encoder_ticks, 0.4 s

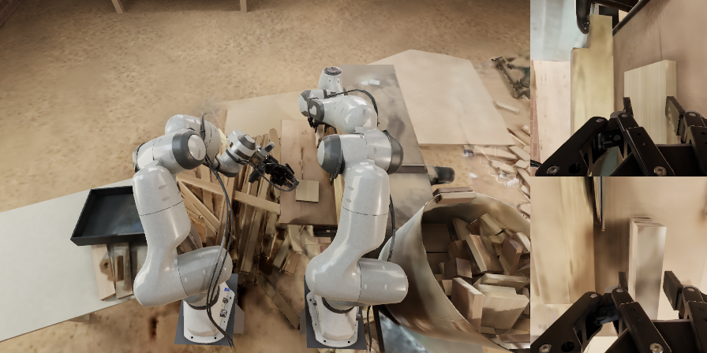R joints -4 48 5 -79 -5 126 4, 736 -229 76, 0 -1 -100, 0 100 -1, 40. L joints 20 51 -35 -110 -39 118 40, 449 -96 49, -48 -78 -40, 4 44 -90, 38. Camera -153 -11 1127, 51 3 -86, 3 -100 -2
2003,2590,2108,1153,1986,3481,2093,40,2276,2627,1646,799,1609,3394,2502,38

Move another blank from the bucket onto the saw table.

2000,2478,2106,1142,1998,3371,2106,40,2332,2510,1647,784,1618,3319,2465,42
